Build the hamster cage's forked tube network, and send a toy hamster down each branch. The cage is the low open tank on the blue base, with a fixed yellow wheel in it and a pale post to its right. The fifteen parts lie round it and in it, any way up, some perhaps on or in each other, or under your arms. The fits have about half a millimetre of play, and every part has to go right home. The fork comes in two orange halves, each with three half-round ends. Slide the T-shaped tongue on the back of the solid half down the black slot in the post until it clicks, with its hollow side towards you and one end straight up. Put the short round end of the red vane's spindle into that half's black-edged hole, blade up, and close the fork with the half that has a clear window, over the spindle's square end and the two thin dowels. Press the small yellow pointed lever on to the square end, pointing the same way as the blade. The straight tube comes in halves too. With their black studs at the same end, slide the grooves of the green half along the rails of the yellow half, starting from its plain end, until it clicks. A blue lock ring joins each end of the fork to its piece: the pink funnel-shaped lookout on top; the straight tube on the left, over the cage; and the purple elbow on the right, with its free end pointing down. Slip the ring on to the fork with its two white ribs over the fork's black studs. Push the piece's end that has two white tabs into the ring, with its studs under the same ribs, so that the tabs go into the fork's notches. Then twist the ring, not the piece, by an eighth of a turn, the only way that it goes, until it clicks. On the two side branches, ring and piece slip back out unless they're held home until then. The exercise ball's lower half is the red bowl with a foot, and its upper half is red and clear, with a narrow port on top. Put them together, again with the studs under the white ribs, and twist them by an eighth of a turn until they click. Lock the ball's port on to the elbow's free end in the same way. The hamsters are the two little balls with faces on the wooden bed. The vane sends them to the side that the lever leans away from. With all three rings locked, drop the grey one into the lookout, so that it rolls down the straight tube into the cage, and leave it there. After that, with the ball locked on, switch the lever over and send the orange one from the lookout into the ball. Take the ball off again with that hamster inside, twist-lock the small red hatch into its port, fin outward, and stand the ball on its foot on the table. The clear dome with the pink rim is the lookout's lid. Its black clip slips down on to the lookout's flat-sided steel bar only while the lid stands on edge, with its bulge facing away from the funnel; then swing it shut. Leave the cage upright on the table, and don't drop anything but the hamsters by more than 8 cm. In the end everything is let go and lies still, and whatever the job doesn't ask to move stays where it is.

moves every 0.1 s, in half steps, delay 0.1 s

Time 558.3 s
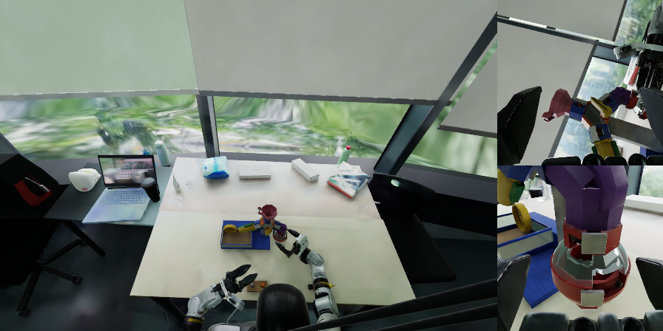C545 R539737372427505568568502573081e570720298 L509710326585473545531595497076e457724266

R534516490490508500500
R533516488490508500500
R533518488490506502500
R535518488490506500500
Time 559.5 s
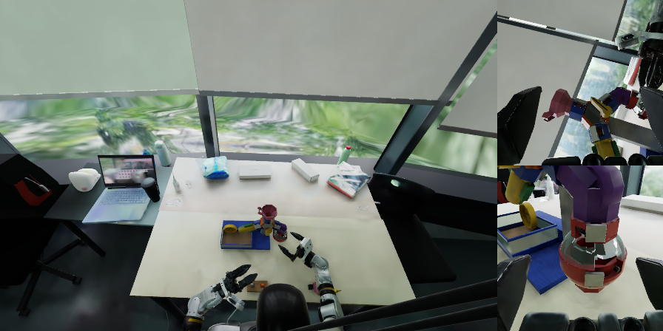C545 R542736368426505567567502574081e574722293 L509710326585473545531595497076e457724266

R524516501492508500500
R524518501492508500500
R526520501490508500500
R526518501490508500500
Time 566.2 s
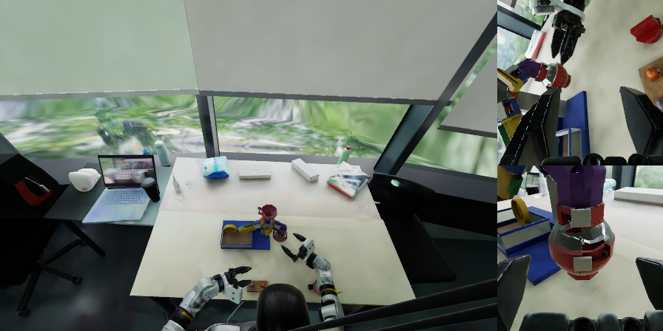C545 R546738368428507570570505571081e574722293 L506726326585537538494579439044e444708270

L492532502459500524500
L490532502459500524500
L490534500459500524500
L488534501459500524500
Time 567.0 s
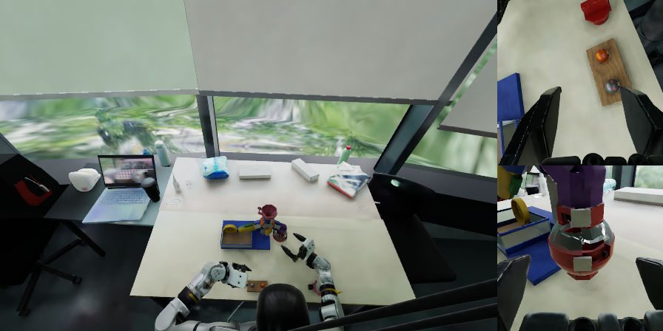C545 R546738368428507570570505571081e574722293 L504736326570571509474538411044e444704285

L488522503475496517500
L488518505477498517500
L488518509477498517500
L486520507477498517500
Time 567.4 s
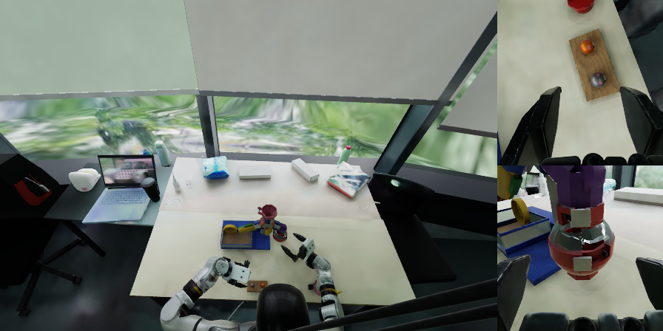C545 R546738368428507570570505571081e574722293 L503740325563578496470520407044e447704290

L486518507479498517500
L486516509479498517500
L488514509485498515500
L490508510492496508500
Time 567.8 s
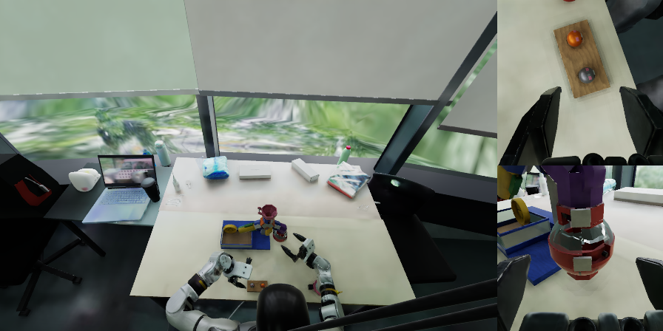C545 R546738368428507570570505571081e574722293 L502743324556581484468503405044e449705295

L490502510
L495496512
L495496512
L495496512
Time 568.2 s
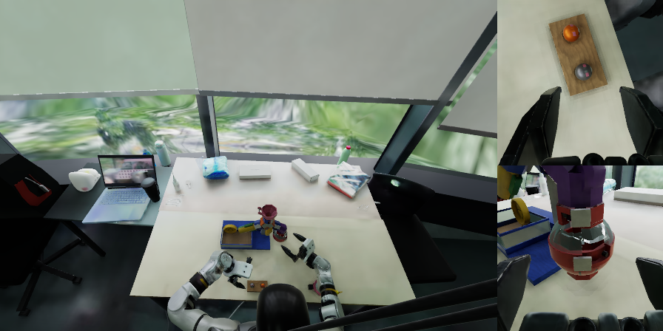C545 R546738368428507570570505571081e574722293 L502744324554582481469499405044e450705296

L497494512
L497494512
L497494512
L497494512
L497494512
L497496512
L496498508
L498498504
L500498504
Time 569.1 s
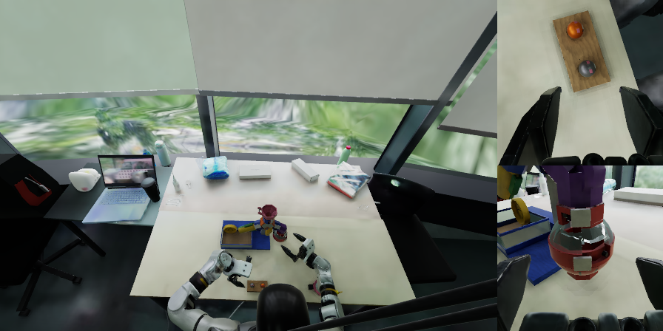C545 R546738368428507570570505571081e574722293 L501744325554582482470499405044e450705296

hold
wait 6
L510514498500500500488
L518526497500498500488
L520532495500498500494
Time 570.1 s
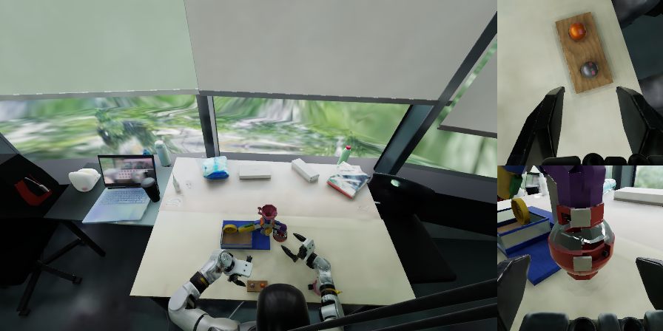C545 R546738368428507570570505571081e574722293 L502744326554582483470501405036e450706296

L512530495
L510526494
L510522494
L510520494
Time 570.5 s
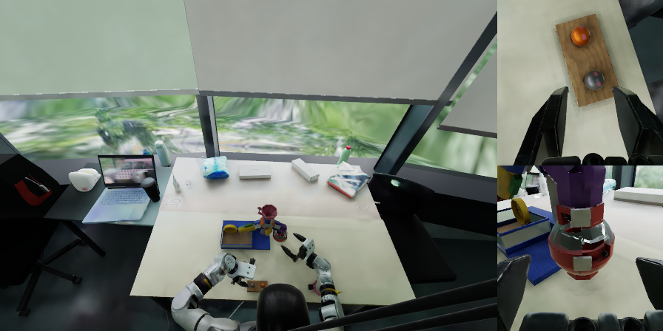C545 R546738368428507570570505571081e574722293 L505749325555582484470501405033e452708297

L508520494
L506520494e500500502
L508520494e500500502
L506514494
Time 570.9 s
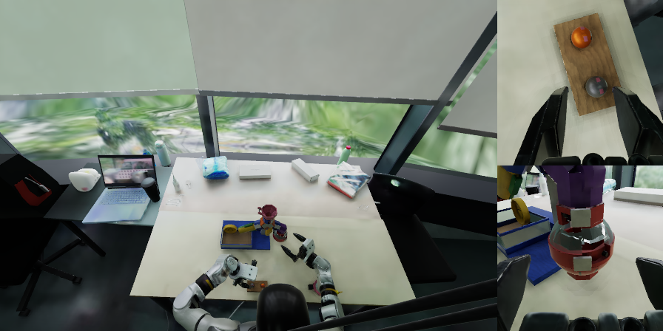C545 R546738368428507570570505571081e574722293 L507752325554583484471501404033e453709297

L506508494
L504502494
L504502494
L504502494
L504502494
L504502494
L504502494
L502502494
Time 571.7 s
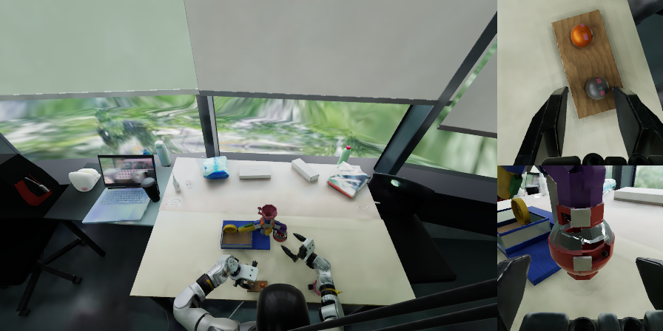C545 R546738368428507570570505571081e574722293 L507753325554583485471501404033e453709297

L502502494
L502500496
L500500496
L500500496
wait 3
L500502496
L500502494
L500502496
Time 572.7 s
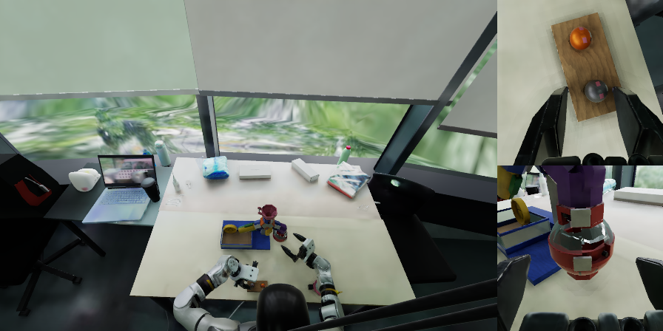C545 R546738368428507570570505571081e574722293 L507753325554583484470501404033e453709297

hold
L498502498500498500467
L498502498500498500467
L498502498498498500482
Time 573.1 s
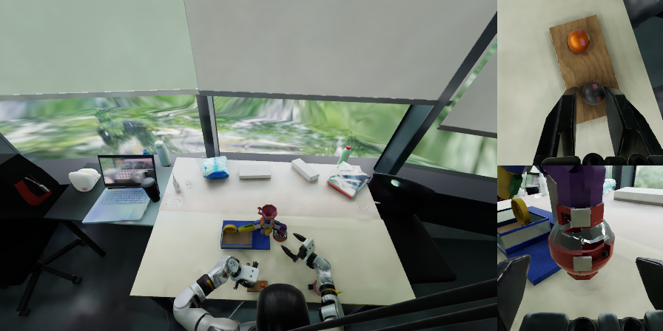C545 R546738368428507570570505571081e574722293 L508753324555582484470501405018e453709297

L496502500498498500484
L496502500500498500484
L496502502500498500484
L496502502
L496502502
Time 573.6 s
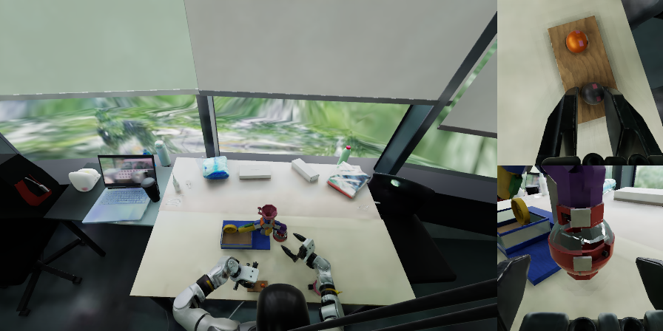C545 R546738368428507570570505571081e574722293 L508753324555582484470501404017e453709297

L496502502
hold
L496502502
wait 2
L498468500
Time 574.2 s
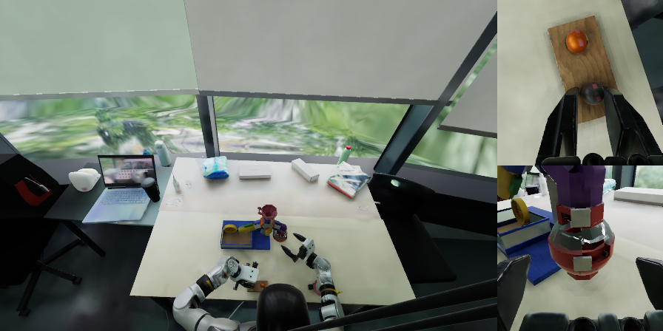C545 R546738368428507570570505571081e574722293 L508753324555582484470501404017e453709297

L498436500
L509400512508494498490
L517384523514488493490
L518382539518478489490
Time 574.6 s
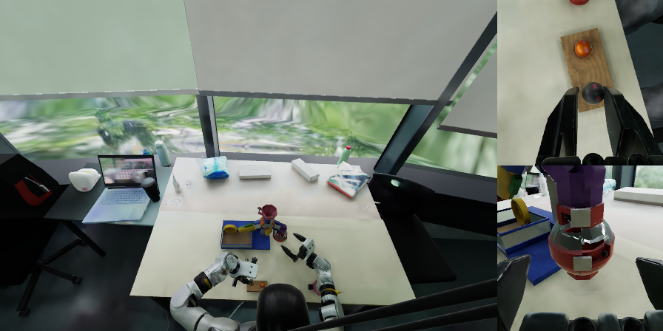C545 R546738368428507570570505571081e574722293 L507742326555583488475503403017e451704299

L518386551519474487490
L517390559519470483490
L515392565519468483490
L517392565515470479490
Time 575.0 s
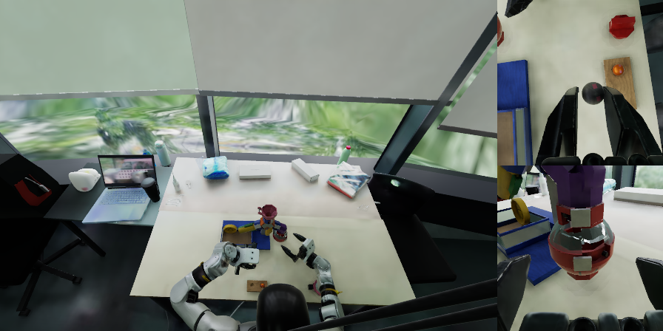C545 R546738368428507570570505571081e574722293 L510722335561579507491515402017e452698303

L515392569515468477490
L513394571511466473490
L513396571509466474490
L513402571505468470490
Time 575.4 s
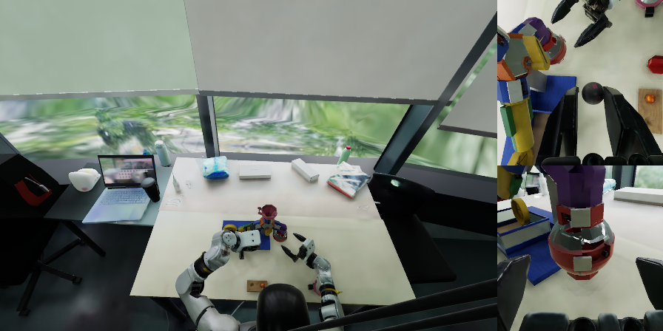C545 R546738368428507570570505571081e574722293 L513703347568569525512523404017e457692309

L515410571502470468490
L520420573498472466490
L522428575496474466490
L521450569492478468490
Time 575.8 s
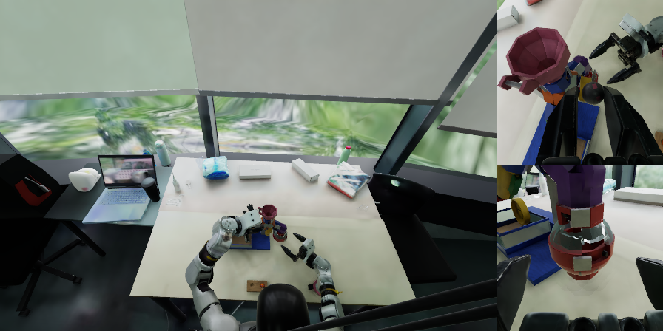C545 R546738368428507570570505571081e574722293 L517689359575555537532518407017e464688315

L519470557493484474490
L518478545497488480490
L516478533499492486490
L515484525502496492490
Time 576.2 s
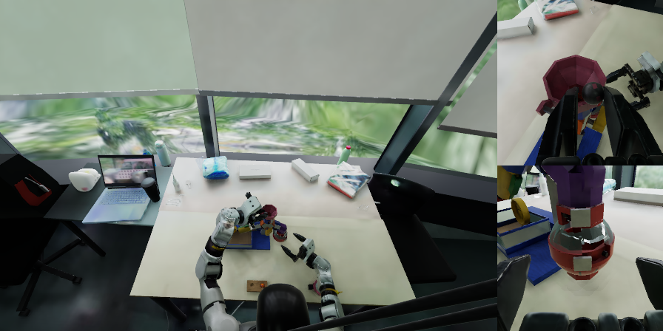C545 R546738368428507570570505571081e574722293 L520685368579546541543505410017e471687318

L513488521502498494490
L513492517
L513492515504500496490
L515490513504500496490
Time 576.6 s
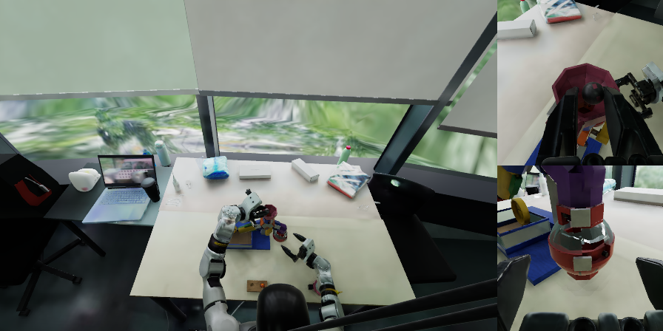C545 R546738368428507570570505571081e574722293 L522686372580544541546500411017e473687319

L515488513504500496490
L515488513
L510488508506502498490
L510486502506502500490
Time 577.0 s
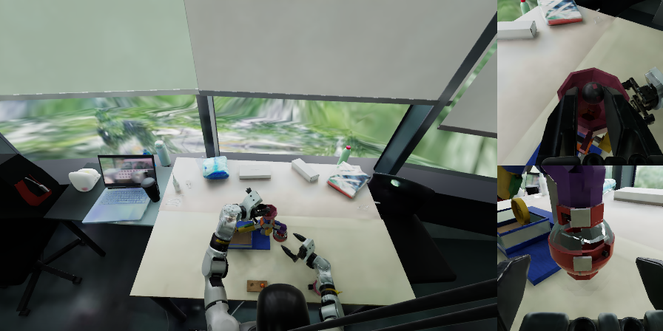C545 R546738368428507570570505571081e574722293 L523687375581542541546497411017e475687320

L508484500508502502490
L508486498506502502490
L510486498506502502490
L510486498506502502490
L508486498506502502490
L510486498506502502490
L510486498506502502490
L510486498506502502490
L510486498506502502490
L510486498506502502490
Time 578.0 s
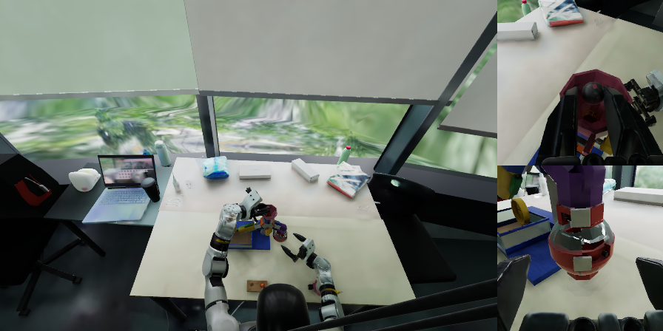C545 R546738368428507570570505571081e574722293 L523686375581542542547498412017e475686320

L506490498
L506490498
L506490498
L506490498
L506490498
L506490498
L506490498
L506490498
L504492498
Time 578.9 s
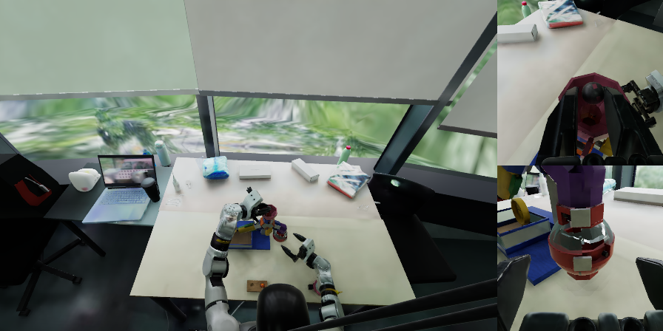C545 R546738368428507570570505571081e574722293 L523685375581541542546499411017e476686320

L504496500
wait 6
R496500500500500498500
R490500500
R490500498
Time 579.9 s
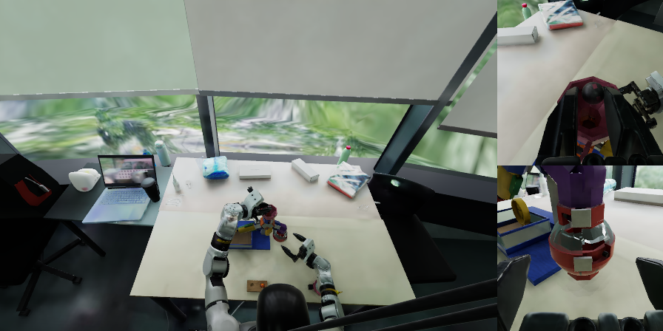C545 R545738368428507570570505571081e574722293 L524685375581541542546500411017e476686320

R494502498
R500504498
R506504500
R506504500
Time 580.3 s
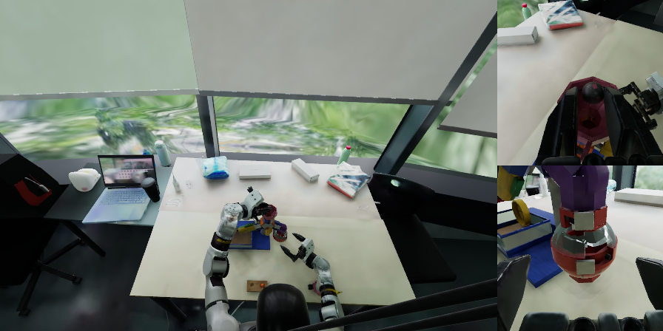C545 R545738368429507570570505571081e574722293 L524685375581541542546500411017e476686320

hold
R500496502
R500496502
R500496502
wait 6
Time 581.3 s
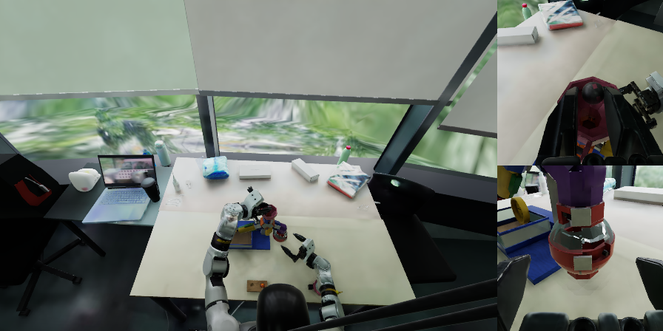C545 R546739368429508570570505571081e574722293 L524685375581541542546500411017e476686320

hold
L500500500500500500518
L500500500500500500518
L500500500500500500513
hold
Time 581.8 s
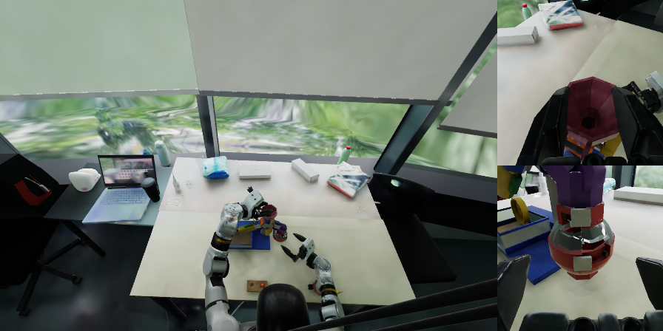C545 R546738368429507570570505571081e574722293 L524685375581541542546500411032e476686320

hold
hold
hold
hold
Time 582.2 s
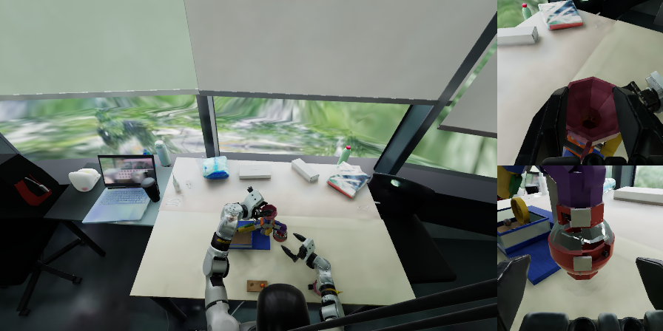C545 R546738368429507570570505571081e574722293 L524685375581541542546500411033e476686320

hold
L463476480
L426452461
L442460463
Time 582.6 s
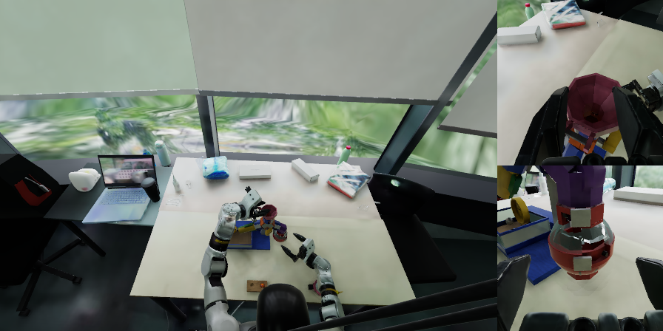C545 R546738368429507570570505571081e574722293 L519683374580542544548501412033e474685319

L483482477498506498500
L506496490498506498500
L504498496
hold
